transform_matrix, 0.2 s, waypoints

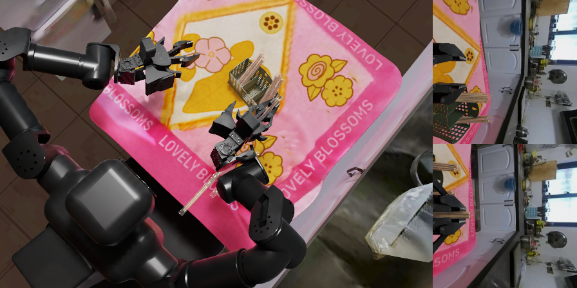R 532 -98 318, 97 -5 -23, -5 -100 -1, 9. L 519 210 237, 90 -37 -21, -37 -93 4, 36. Camera 196 -193 1473, 12 12 -99, 68 -74 0
right matrix: 0.226 -0.053 0.973 0.532 -0.025 -0.999 -0.048 -0.098 0.974 -0.014 -0.227 0.318; gripper: 0.009
left matrix: 0.208 -0.373 0.904 0.519 -0.045 -0.927 -0.372 0.210 0.977 0.036 -0.210 0.237; gripper: 0.036

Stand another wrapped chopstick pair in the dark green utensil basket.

right matrix: 0.151 0.009 0.989 0.552 -0.017 -1.000 0.012 -0.084 0.988 -0.018 -0.151 0.327; gripper: 0.000
left matrix: 0.208 -0.372 0.905 0.519 -0.046 -0.927 -0.371 0.210 0.977 0.036 -0.210 0.238
